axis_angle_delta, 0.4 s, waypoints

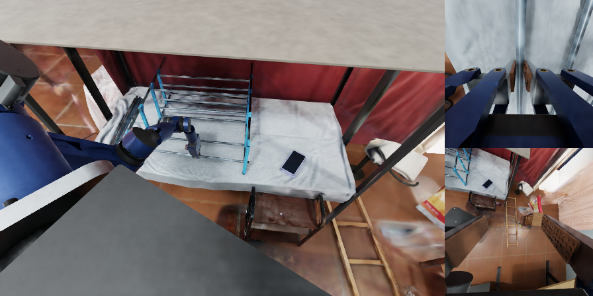R 284 -445 950, 54 0 -84, 47 -83 30, 75. L 521 503 55, 21 9 -97, 89 39 23, 12. Base. Head 31 52. Camera 14 31 996, 52 32 -79, 52 -85 0

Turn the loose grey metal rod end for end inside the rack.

right position: 0.0 0.0 0.0; rotation: -0.51 -0.21 0.83 0.1
left position: 0.2 -1.6 2.2; rotation: -0.12 -0.06 0.99 1.9; gripper: 0.0
base: 0.0 0.0 0.0
head: -0.1 0.0
